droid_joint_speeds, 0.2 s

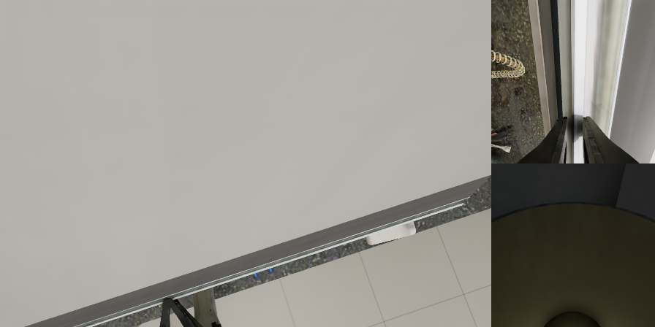R joints -4 96 145 -65 13 2, 388 -226 571, 92 -29 -26, -29 -96 1, 89. L joints 0 49 147 -95 -1 -90, -9 160 595, 100 1 7, -7 0 100, 10. Camera 62 14 1226, 17 -5 -98, -31 -95 0

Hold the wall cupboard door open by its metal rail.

[0.02, -0.09, -0.13, 0.20, 0.03, -0.03, 0.00, 0.00, -0.06, -0.12, 0.06, 0.00, 0.00, 1.00]
